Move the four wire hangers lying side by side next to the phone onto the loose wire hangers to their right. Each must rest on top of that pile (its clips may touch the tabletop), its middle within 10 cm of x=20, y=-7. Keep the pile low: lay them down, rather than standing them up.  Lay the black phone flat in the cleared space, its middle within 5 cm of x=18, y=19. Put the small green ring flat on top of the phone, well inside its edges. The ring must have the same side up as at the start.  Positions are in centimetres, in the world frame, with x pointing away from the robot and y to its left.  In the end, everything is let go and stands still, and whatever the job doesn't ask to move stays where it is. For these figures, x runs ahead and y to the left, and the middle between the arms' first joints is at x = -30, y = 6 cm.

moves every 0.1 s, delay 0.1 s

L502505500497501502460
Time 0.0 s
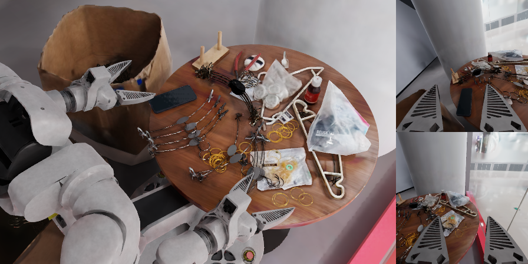C553 R553725370566537565571499429119e455679241 L465722462568533566559529425119e324665401

L504510499494501504460
L509516498491502507460
L512519499489503509460
L514519500488504511460
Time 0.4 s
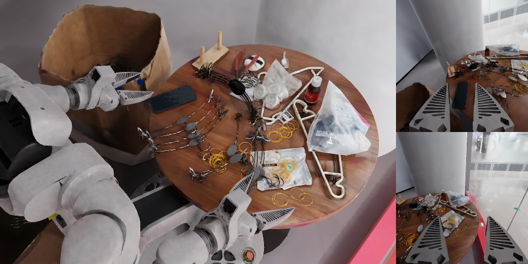C553 R553725370566537565571499429119e455679241 L466729461566546560556523420055e326670405

L515517503489504511480
L516517505489505511495
L517517509489505511500e539495574
L517518510488504512500e539464580
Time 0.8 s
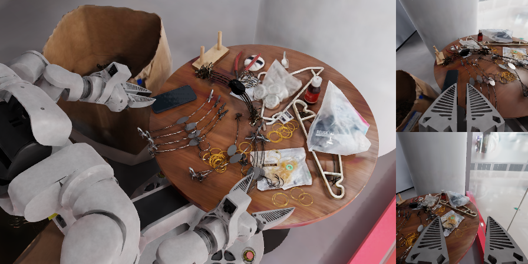C553 R553725370566537565571499429119e455679241 L470740457560567544548514413022e337681420

L515520511488504513500e541447574
L514517514489503512500
L514517512489503511500
L516516513489503510500
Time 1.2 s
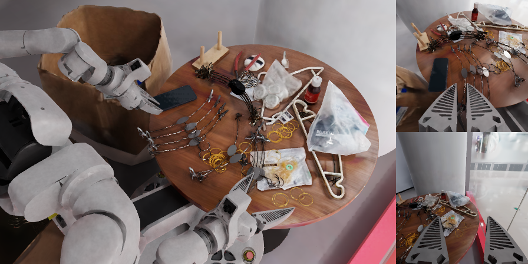C553 R553725370566537565571499429119e455679241 L475752454548585522540501409022e352666446

L517512518490502510500e546506534
L518499519494501505500e530523522
L524500513493503505500e537530522
L526499510493503504500
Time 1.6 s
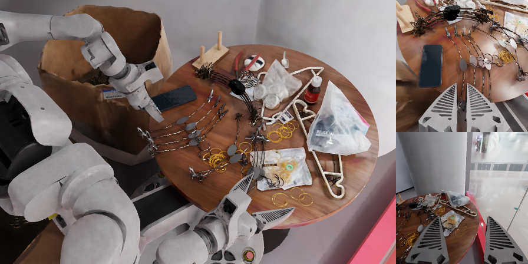C553 R553725370566537565571499429119e455679241 L475761455536593508539493408022e366661457

L521500509494502503500
L514499506496502502500
L509501503496502502500e518493509
L507504502496501503500e518489510
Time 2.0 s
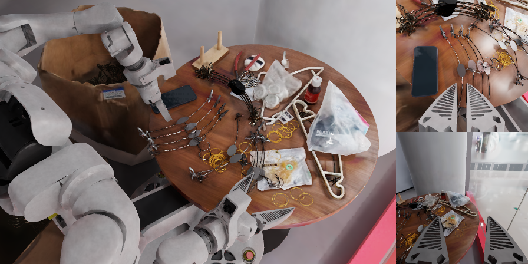C553 R553725370566537565571499429119e455679241 L480763456531595498536487408022e377668463

L508500508498500502500
L508499505498500501500
L505503501497501502500
L503503501498501502500e511490506
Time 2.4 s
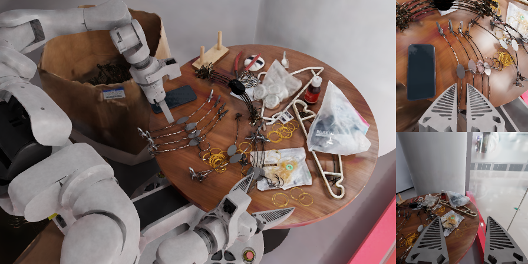C553 R553725370566537565571499429119e455679241 L482765457527596494536484408022e383666465

L503502501498501501500e510486506
L508496508499500500500
L507499506498500501500
L503501501
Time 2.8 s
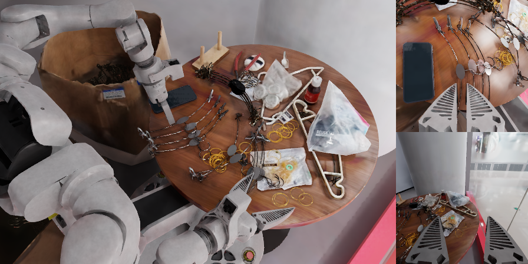C553 R553725370566537565571499429119e455679241 L483767457525596490535481408022e387663467

Le503494502
Le501494502
L504496504
L503497502
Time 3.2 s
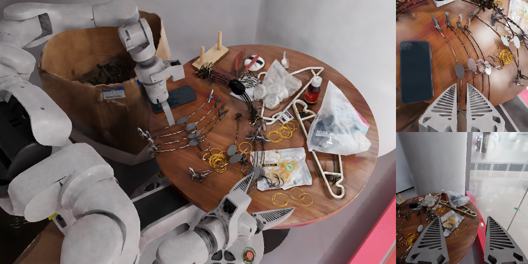C553 R553725370566537565571499429119e455679241 L483767456523597488535480408022e389662468

L502498501
L502499501
L502499501
L502499501
L502499501
L502499501
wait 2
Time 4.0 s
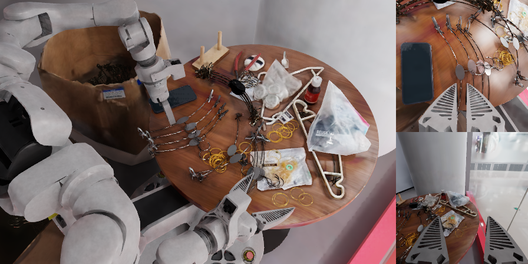C553 R553725370566537565571499429119e455679241 L483767456524596488535480408022e389662468

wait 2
L501506499501499499500
L502510499502499498500
L500512497502499498500
L499510496501499498500e493496499
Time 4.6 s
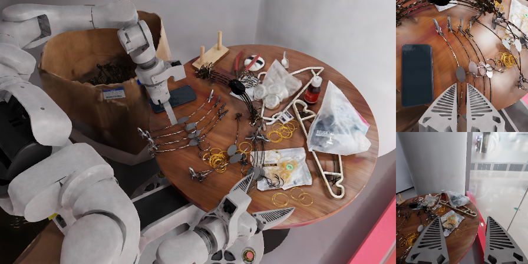C553 R553725370566537565571499429119e455679241 L485769457526596491536482408022e388663467

L499509496e495494500
L502504502501499498500
L502502502
L499504498501500499500
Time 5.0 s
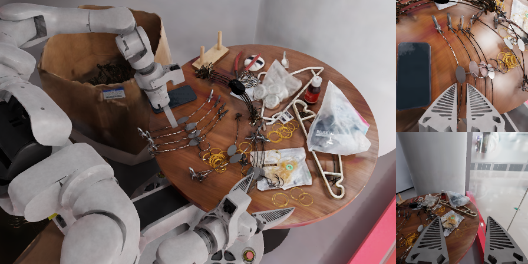C553 R553725370566537565571499429119e455679241 L485772456528596493537482409022e386662467

L500505498
L499505498
L499504498500500499500
L500504498
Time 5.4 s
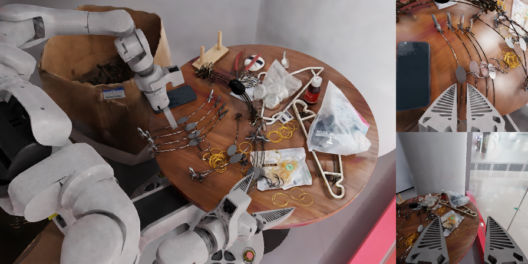C553 R553725370566537565571499429119e455679241 L485773456529595494537483409022e386663467

L499504498
L499502499
L499501499
hold
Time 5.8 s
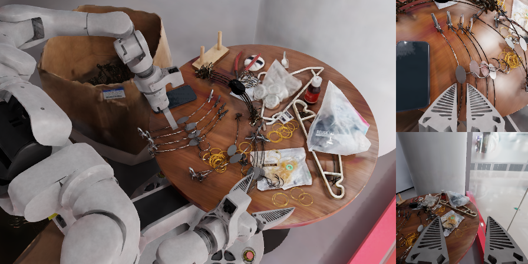C553 R553725370566537565571499429119e455679241 L485774456530595494537483409022e385663467

hold
hold
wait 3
L500500499500500500478
L500500499500500500478
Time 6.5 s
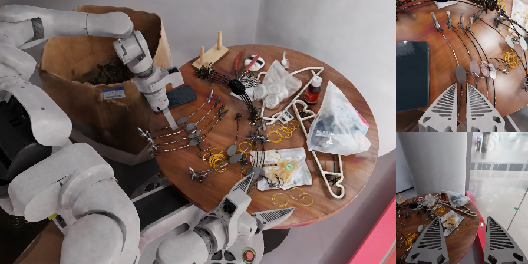C553 R553725370566537565571499429119e455679241 L485774456530595494537482409013e385663467

hold
hold
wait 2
L500490500
L500481500
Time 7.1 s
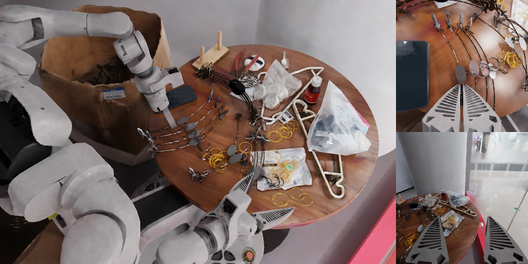C553 R553725370566537565571499429119e455679241 L485773456530595493537482409003e385662467

L501470503
L500465502
L500471503
L500480503
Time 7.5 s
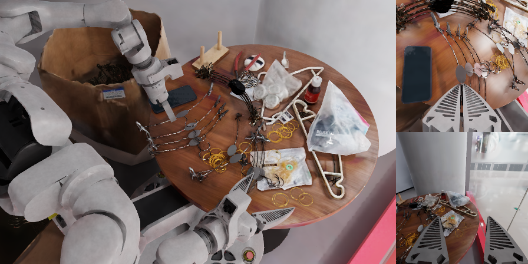C553 R553725370566537565571499429119e455679241 L485763455530595493537482409003e384658467

L499490502
L499496501
L499498500
hold
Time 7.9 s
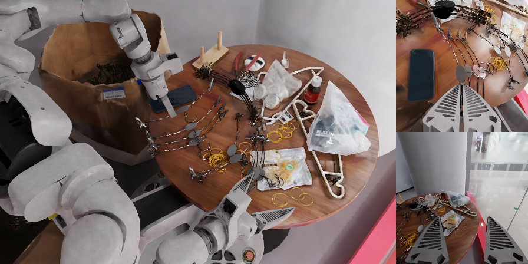C553 R553725370566537565571499429119e455679241 L485759456530595494537482409003e383656467

hold
hold
hold
hold
hold
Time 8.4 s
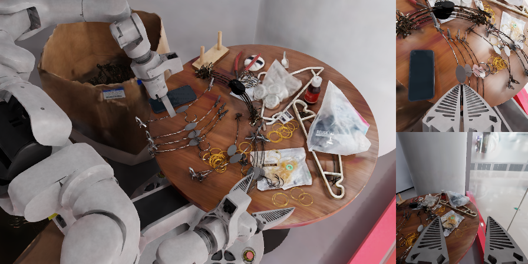C553 R553725370566537565571499429119e455679241 L485759456530595494537482409003e384656467

L507495494
L514490489500498500498
L524486484499497500498
L530485481499497499498
L529487483499497499498e523491506
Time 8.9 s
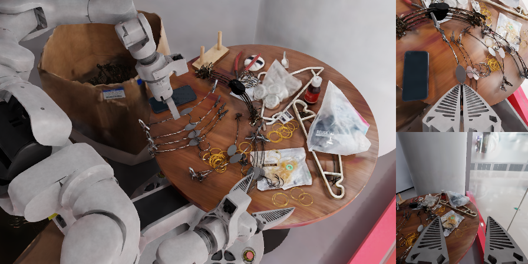C553 R553725370566537565571499429119e455679241 L490756451529596493539482410003e389657469

L528491481499497499498e526486507
L536486483500496498498
L537488479500496498498
L525492488
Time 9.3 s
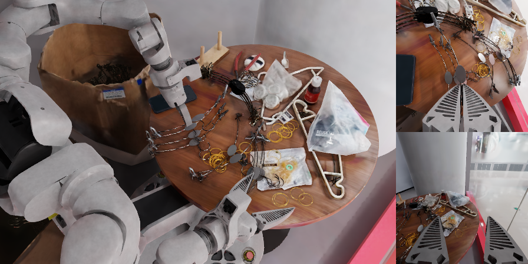C553 R553725370566537565571499429119e455679241 L500754442528596492543481412003e399653471

L525492488500498499498e524485502
L527498482500497500498e532484501
L537492479500497498498
L526492487
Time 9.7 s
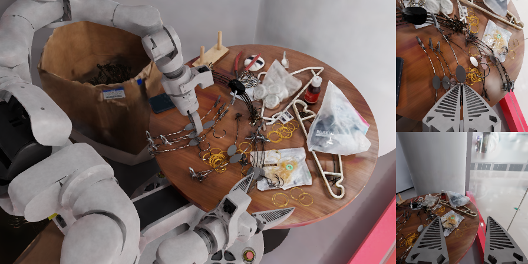C553 R553725370566537565571499429119e455679241 L509753435528596493545480413003e410649471

L521498486499497500498e525489497
L525501481499496501498e532488495
L536494478500497499498
L524496486
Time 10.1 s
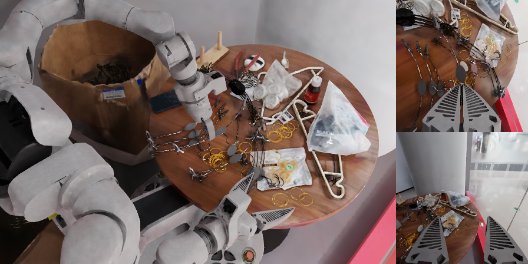C553 R553725370566537565571499429119e455679241 L518753427528596493548480415003e421646470

L521499485499498499498
L525500481499496500498e529488490
L529500476499496500498e537486486
L525494487
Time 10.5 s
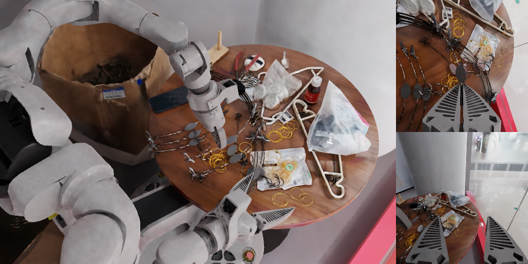C553 R553725370566537565571499429119e455679241 L526753420527596492551479417003e431644467

L524498486499498499498
L526503480498496500498e530493483
L529504476499496500498e534491480
L528509482
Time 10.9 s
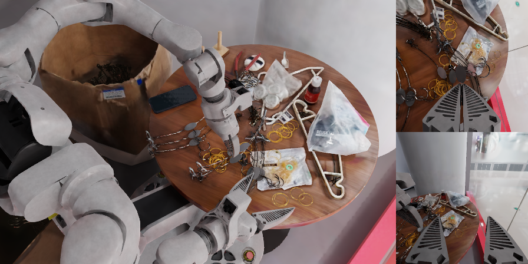C553 R553725370566537565571499429119e455679241 L535754413527596492554478419003e442642462

L523517485499498499498
L513517490
L507517495e513497489
L505518498e511494490
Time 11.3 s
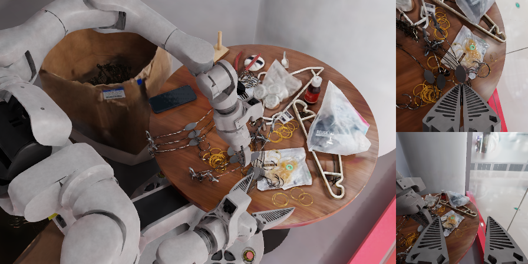C553 R553725370566537565571499429119e455679241 L542759408527596492555477420003e450643457

L508511501
L506508500
L504509501
L503509500
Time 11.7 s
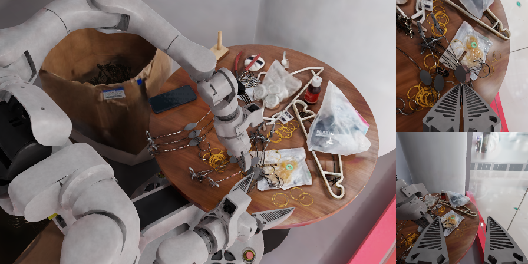C553 R553725370566537565571499429119e455679241 L543764407527596492555477420003e453642454

L502508501e505497495
L502506501e505495495
L506501502
L505503501
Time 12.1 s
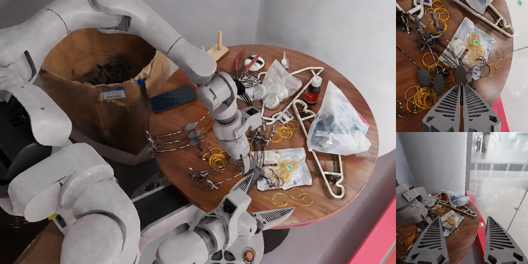C553 R553725370566537565571499429119e455679241 L542767407527596492555477420003e454642453

L503504501
L503504501
L503504501
L503503501
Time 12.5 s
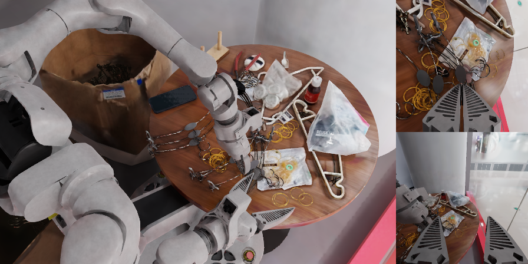C553 R553725370566537565571499429119e455679241 L543768407527596492555477420003e454642453

L503502501
L503502501
L502501501
L502501501
L502501501
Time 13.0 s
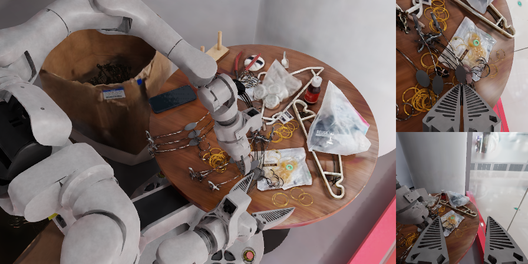C553 R553725370566537565571499429119e455679241 L543768407528596492555477420003e455642453

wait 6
L500500500500500500520
L500500500500500500520
L499500501501500501516
L497502503501500501505
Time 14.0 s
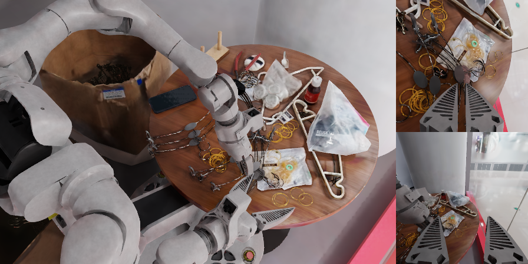C553 R553725370566537565571499429119e455679241 L544768406529595491555476420018e455642453

L497502504
L497502504
L497502503
L494492504
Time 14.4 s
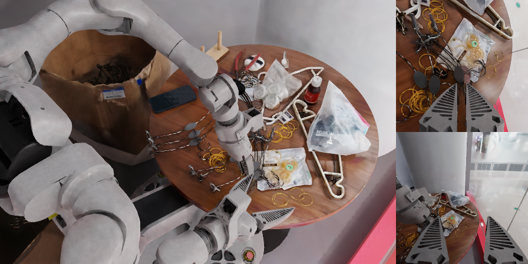C553 R553725370566537565571499429119e455679241 L544768407529595491555476420020e455642453

L491482505502501502500
L482478511502503502500
L476480517502504501500
L476486518502503501500
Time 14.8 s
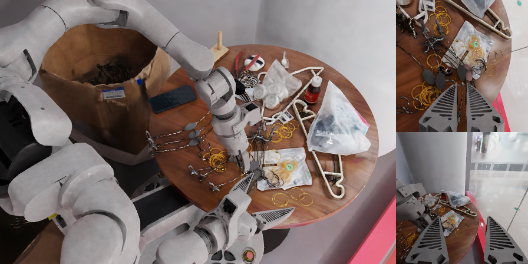C553 R553725370566537565571499429119e455679241 L540763409527596493554479419021e451638455

L476492520502503501500
L472496522502503501500
L470498524502503501500
L481497514e488486505
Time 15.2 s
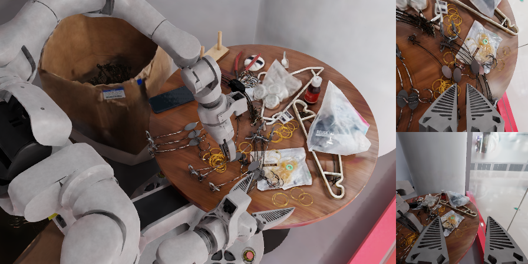C553 R553725370566537565571499429119e455679241 L529761418525597495552482416021e443634460

L481497514501502501500e488486504
L478494519502503501500
L472496523502504501500
L481497514
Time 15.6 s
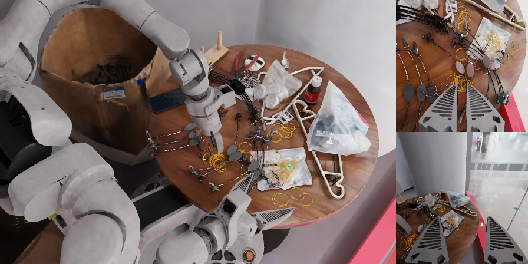C553 R553725370566537565571499429119e455679241 L520761425524597496549484414021e436630463

L481497514501502500500
L475498518501503501500
L470498522501503501500e475489506
L481497514e486489502
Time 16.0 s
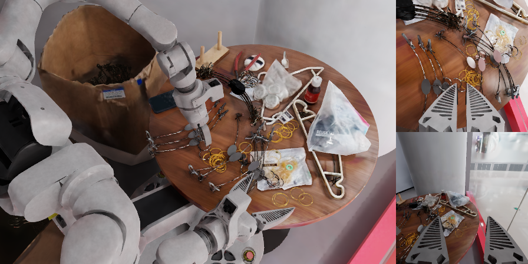C553 R553725370566537565571499429119e455679241 L511761432523597497547486413021e428629466

L484496514502502500500
L478500519502503501500
L473502520501503502500
L482500513
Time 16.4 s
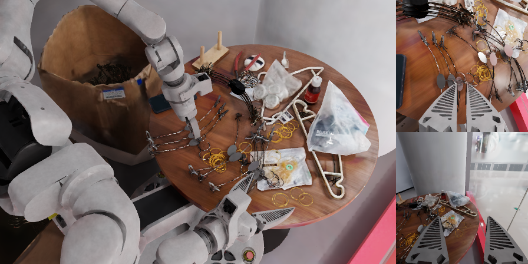C553 R553725370566537565571499429119e455679241 L502762440521598498544489411021e422626467

L486502510501502500500
L487504509
L486505508500502501500
L489503507
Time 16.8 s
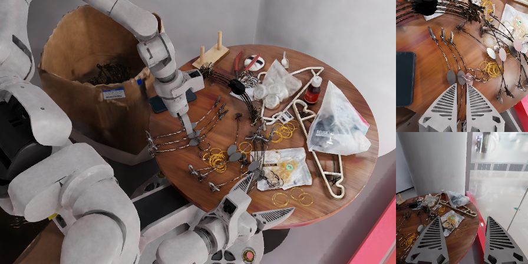C553 R553725370566537565571499429119e455679241 L497764444521598499543490410021e416627469

L491502507501502501500
L494501505
L495501503
L495502503
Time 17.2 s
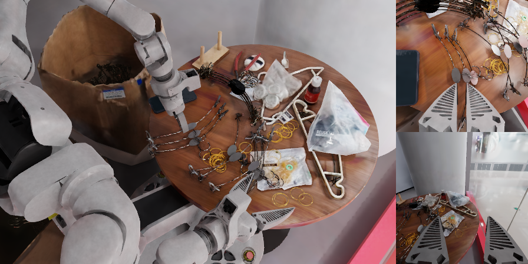C553 R553725370566537565571499429119e455679241 L494765447520598500541491409021e414627469

L495502503
L494502503
L494502503
L495502501
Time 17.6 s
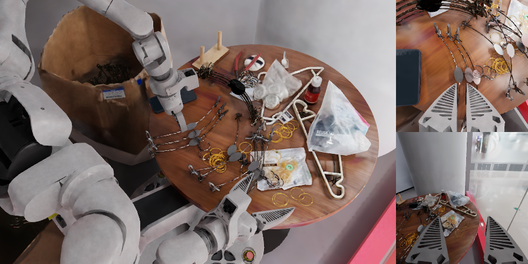C553 R553725370566537565571499429119e455679241 L493766448521598500541491409021e413628469

L497501500
L497500499
L497500499
L497500499
L498500499
L498500498
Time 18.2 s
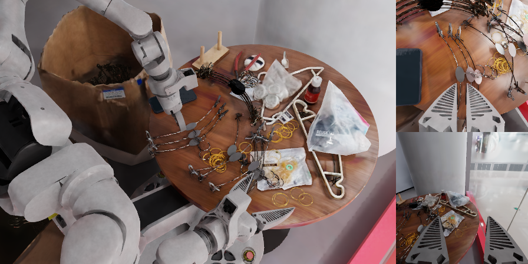C553 R553725370566537565571499429119e455679241 L492766449521598500541491409021e412628469

hold
hold
L499505499500501500500
L499510499
L499511499
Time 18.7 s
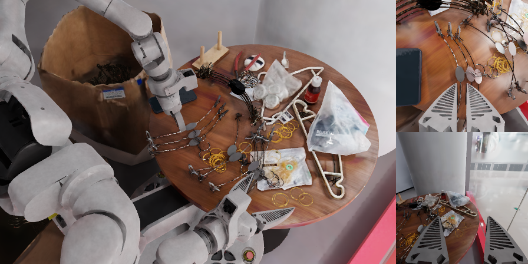C553 R553725370566537565571499429119e455679241 L492767449520598500540491409021e413628469

L501508500
L502507501501500500500
L502506501
L501504501
